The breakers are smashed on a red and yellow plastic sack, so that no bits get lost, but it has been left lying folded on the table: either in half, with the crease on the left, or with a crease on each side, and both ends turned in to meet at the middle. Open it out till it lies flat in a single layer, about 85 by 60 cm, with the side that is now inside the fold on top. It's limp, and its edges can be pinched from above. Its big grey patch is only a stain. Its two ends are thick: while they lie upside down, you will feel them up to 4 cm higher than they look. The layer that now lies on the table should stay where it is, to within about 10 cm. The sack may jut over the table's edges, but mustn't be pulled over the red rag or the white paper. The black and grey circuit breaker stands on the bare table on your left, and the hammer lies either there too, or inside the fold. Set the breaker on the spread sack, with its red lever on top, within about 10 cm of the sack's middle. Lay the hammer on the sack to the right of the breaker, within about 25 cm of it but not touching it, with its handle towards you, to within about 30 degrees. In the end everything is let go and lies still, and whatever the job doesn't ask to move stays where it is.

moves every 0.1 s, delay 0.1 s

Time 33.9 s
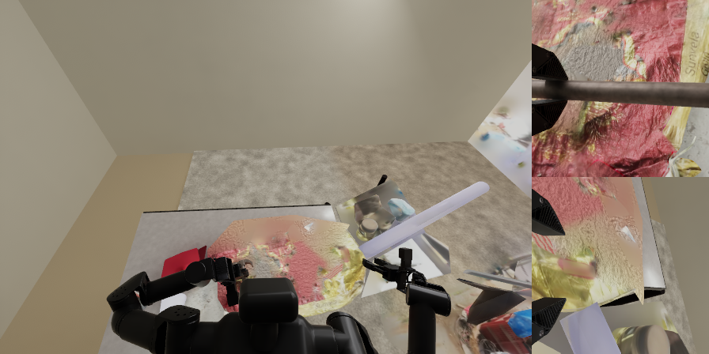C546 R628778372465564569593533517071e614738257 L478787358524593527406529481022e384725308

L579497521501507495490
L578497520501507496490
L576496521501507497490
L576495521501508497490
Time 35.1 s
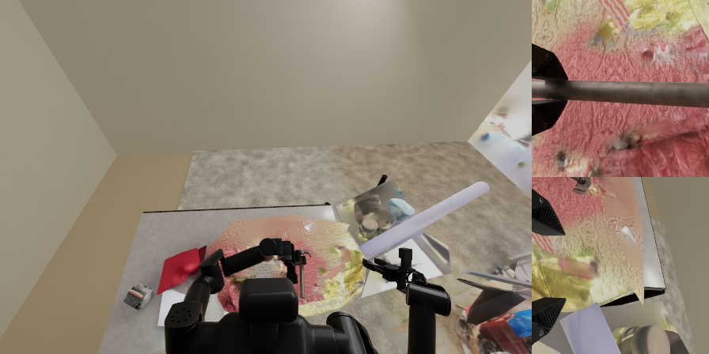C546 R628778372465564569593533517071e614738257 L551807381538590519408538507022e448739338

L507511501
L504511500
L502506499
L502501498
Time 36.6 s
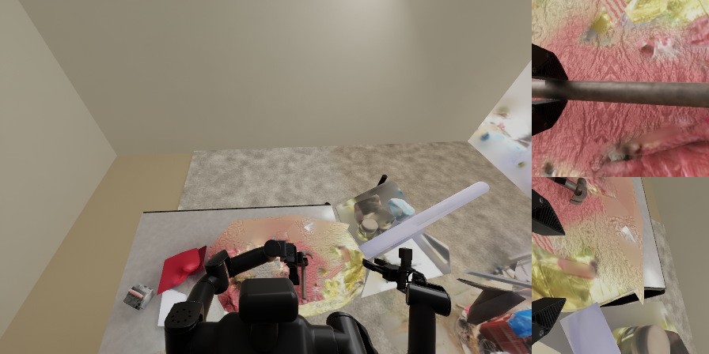C546 R628778372465564569593533517071e614738257 L553812381539590519408538508023e453739338

L498501501500500500525
L497503500500500501510
L497503500
L497502500
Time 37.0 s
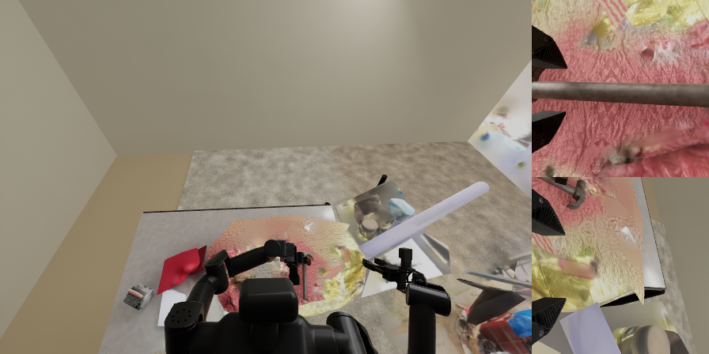C546 R628778372465564569593533517071e614738257 L554812381539590519408539508049e452739338

L498502501
hold
L500484500
L501467499
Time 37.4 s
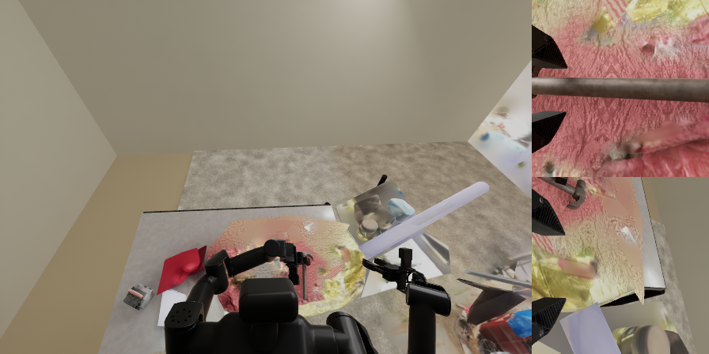C546 R628778372465564569593533517071e614738257 L553812381538590519408537508049e452738338

L502445502499496500500
L500433503498492501500
L483435500498489500500
L464446496497488500500
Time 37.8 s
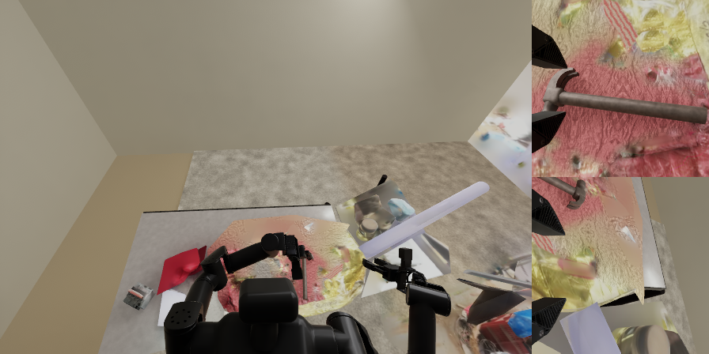C546 R628778372465564569593533517071e614738257 L551791381535592519406535500049e448736340

L442473492496488501500e448504497
L432492490496490501500e439506490
L424502490497490503500
L424502489496489502500
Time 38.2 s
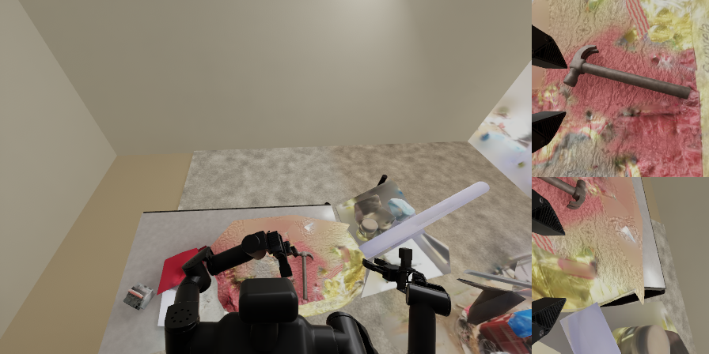C546 R628778372465564569593533517071e614738257 L529780377530593520407533483049e430737337

L425502488496490501500
L424503489496489502500
L424503489496489503500
L425502488496489502500e440479466
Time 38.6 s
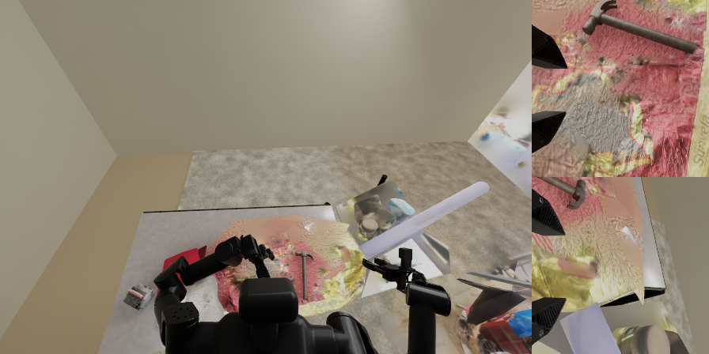C546 R628778372465564569593533517071e614738257 L499781372525595519410530468049e406737326

L424501489497489502500e441471463
L422501490497489503500
L422501489496489503500
L422502489496489504500
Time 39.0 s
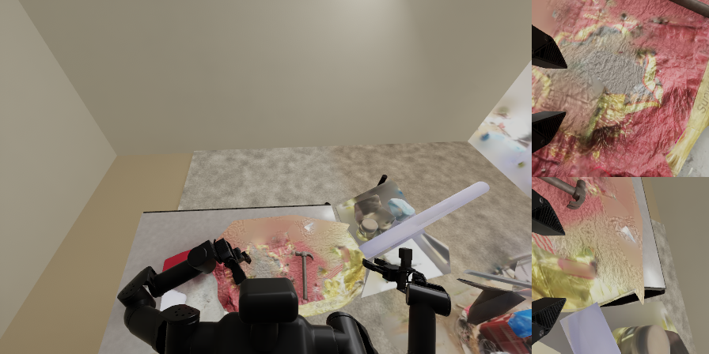C546 R628778372465564569593533517071e614738257 L471781367521596517416527454049e385725310

L422502489497489504500
L421501489497489504500
L419501488496489504500
L419501489496489504500
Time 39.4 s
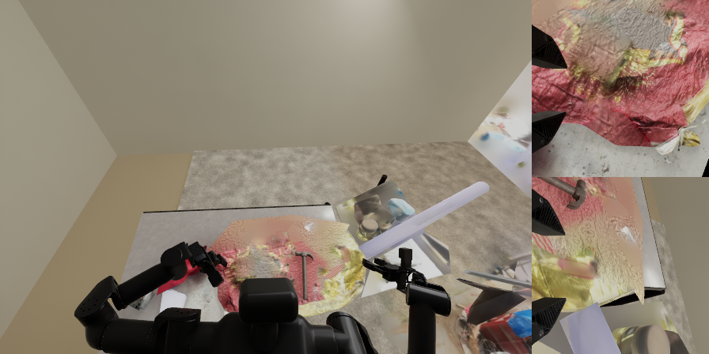C546 R628778372465564569593533517071e614738257 L442781362517597515423523441049e371703294

L418501489496489505500
L419501488496489505500
L420500488496488504500e507450484
L421500488496488503500e508460490
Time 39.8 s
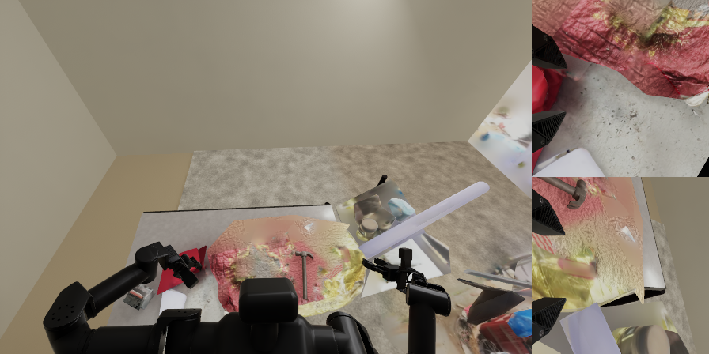C546 R628778372465564569593533517071e614738257 L412781357512598512431517429049e370680282

L420501487495489504500
L422501487495489504500
L424500489496489503500
L425500489496489502500
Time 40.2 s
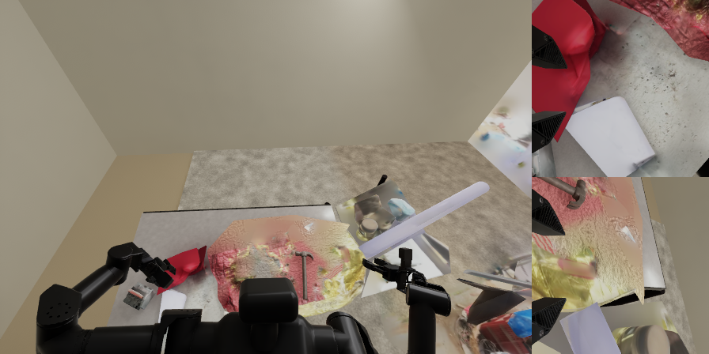C546 R628778372465564569593533517071e614738257 L382781352507599508442510419049e372670280

L425504489497488503500
L427508489497488503500
L438521489496489502500
L447533492496490502500
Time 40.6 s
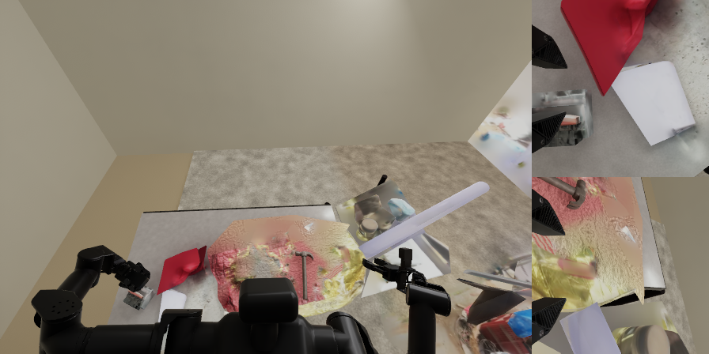C546 R628778372465564569593533517071e614738257 L352783347502600504455504411049e371674282

L467532495497493500500
L479525497499495500500
L491512500
L499504501
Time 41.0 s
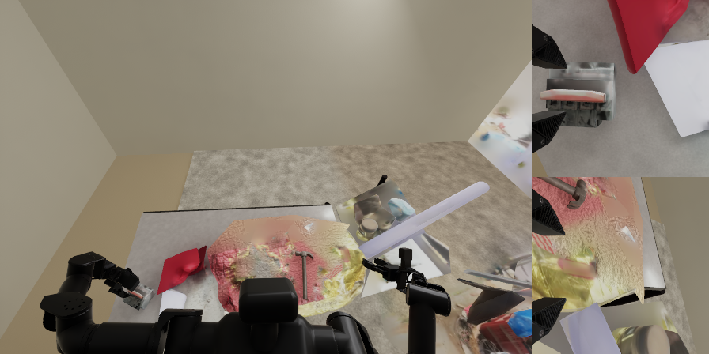C546 R628778372465564569593533517071e614738257 L339793344501600500463501407049e369686286

hold
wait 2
L501508497
L502516494500499500500
L503518492
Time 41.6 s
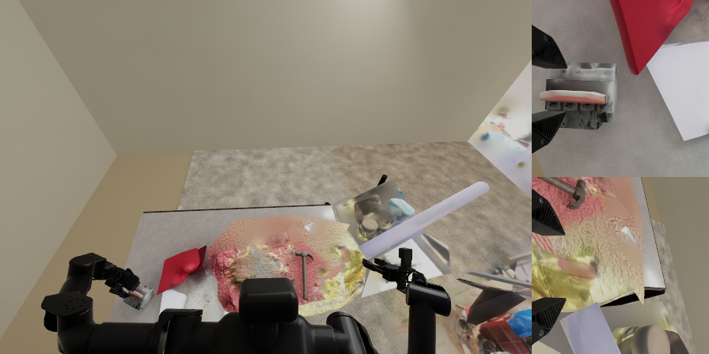C546 R628778372465564569593533517071e614738257 L339795344501600501464501407049e369687286

L503516494
L501514497
L501513498
L500508499
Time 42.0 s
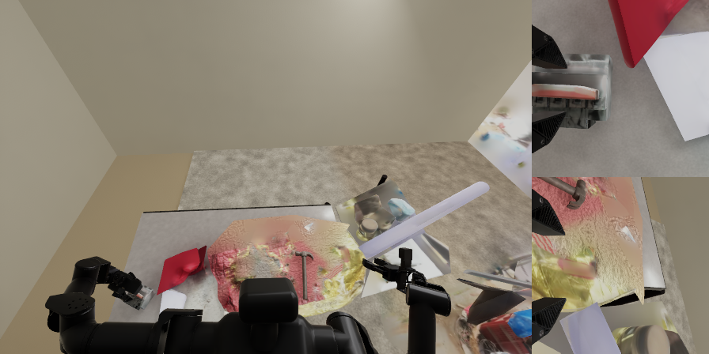C546 R628778372465564569593533517071e614738257 L340801342501600501464501407049e369689286

L500503499
hold
hold
L499500499500499500460
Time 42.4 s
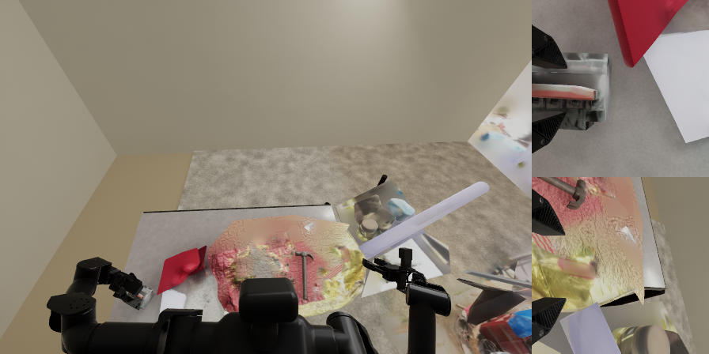C546 R628778372465564569593533517071e614738257 L340802342501600501464501407049e369690287

L499500499500499500460
L500500500500500500460
L500500500500500500479
L501500500500500500486
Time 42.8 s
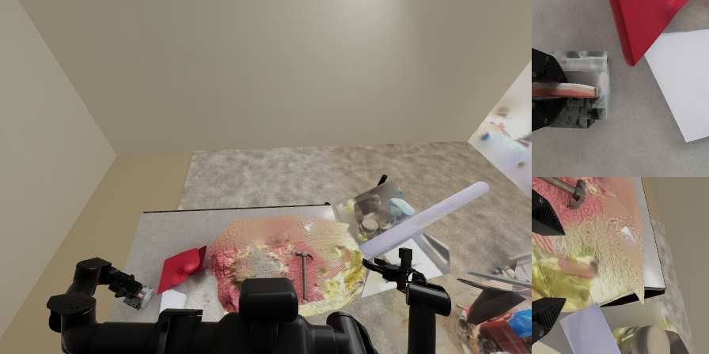C546 R628778372465564569593533517071e614738257 L339802342501600500464501407015e369690287

L501500500500500500486
L501500500500500500486
hold
hold
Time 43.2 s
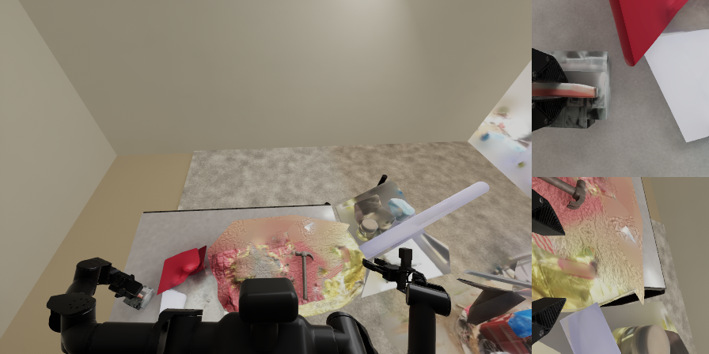C546 R628778372465564569593533517071e614738257 L340802342501600500464501407015e369689286

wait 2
L500484500
L500468499
L497445501
L499432503500502502490
L521441509501503502490
